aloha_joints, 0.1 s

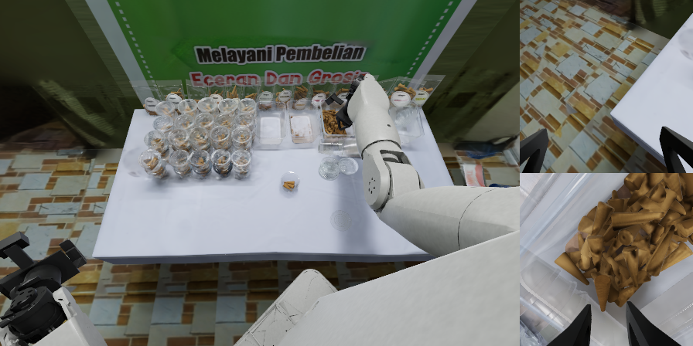R joints -21 -19 -47 50 80 -35 72, 454 -712 87, 7 -1 -100, 5 -100 1, 27. L joints -3 11 0 -109 1 54 1, 603 281 308, 79 6 -61, -3 -99 -14, 89. Torso joints -532. Base. Head -43 60. Camera 183 3 912, 36 -33 -87, -68 -73 -1
[-0.052, 0.186, -0.003, -1.905, 0.026, 0.939, 0.018, 0.99, -0.368, -0.337, -0.829, 0.872, 1.394, -0.618, 1.252, 0.30, -0.532, 0.000, 0.000, 0.000, -0.752, 1.052]

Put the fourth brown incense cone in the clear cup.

[-0.052, 0.186, -0.003, -1.905, 0.026, 0.939, 0.018, 0.99, -0.376, -0.335, -0.828, 0.852, 1.391, -0.613, 1.240, 0.31, -0.532, 0.000, 0.000, 0.000, -0.751, 1.053]
